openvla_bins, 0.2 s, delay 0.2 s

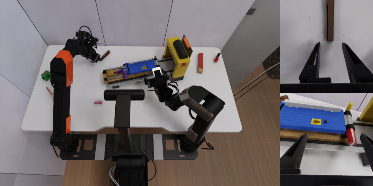R 74 -112 933, -21 -69 69, 96 -27 3, 97. L -266 -223 1074, 29 6 95, 80 52 -28, 40. Camera 896, 2 -46 -89

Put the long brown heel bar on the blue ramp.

128 128 128 128 128 128 255 129 129 132 127 128 128 106
